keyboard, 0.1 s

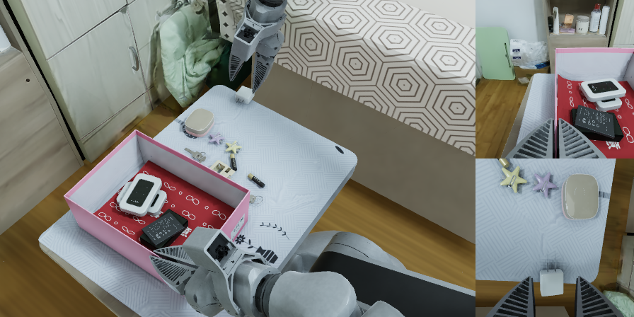R 20 709 809, -19 98 11, -85 -22 48, 52. L -128 686 338, -72 52 46, 54 0 84, 4. Camera 787, 0 78 63, 100 0 0

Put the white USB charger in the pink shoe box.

R> d1 f2 w3 z2 L> x4
